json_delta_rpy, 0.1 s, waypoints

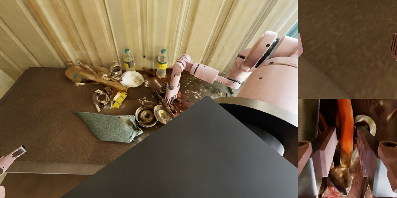R 382 -449 20, 1 0 -100, -2 -100 0, 22. L 585 436 97, 76 -1 -65, 2 -100 4, 81. Base. Head -35 54. Camera 52 -36 791, 47 -33 -82, -58 -81 0

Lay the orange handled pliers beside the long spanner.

{"right": {"position": {"x": 0.0, "y": 0.0, "z": 0.3}, "rotation": {"roll": 0.4, "pitch": -0.2, "yaw": 0.1}, "grip": 0.24}, "left": {"position": {"x": 0.1, "y": -0.2, "z": 0.1}, "rotation": {"roll": 0.1, "pitch": -0.1, "yaw": -0.1}}, "head": {"pan": 0.2, "tilt": -0.1}}
